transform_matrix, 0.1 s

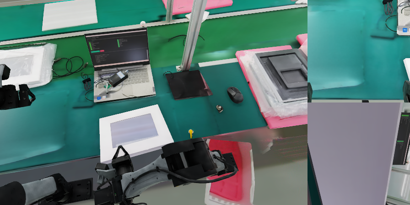R 112 66 85, 92 10 -38, 38 5 92, 23. L 274 360 313, 48 1 -88, 3 -100 0, 97. Camera -91 -36 817, 48 -8 -87, -17 -99 0
right matrix: -0.110 0.377 0.920 0.112 0.994 0.047 0.099 0.066 -0.006 0.925 -0.380 0.085; gripper: 0.023
left matrix: 0.879 0.030 0.477 0.274 0.027 -1.000 0.012 0.360 0.477 0.002 -0.879 0.313; gripper: 0.097

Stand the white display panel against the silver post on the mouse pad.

right matrix: -0.115 0.382 0.917 0.113 0.993 0.054 0.102 0.071 -0.011 0.922 -0.386 0.093; gripper: 0.000
left matrix: 0.879 0.032 0.477 0.274 0.029 -0.999 0.013 0.360 0.477 0.003 -0.879 0.313; gripper: 0.098
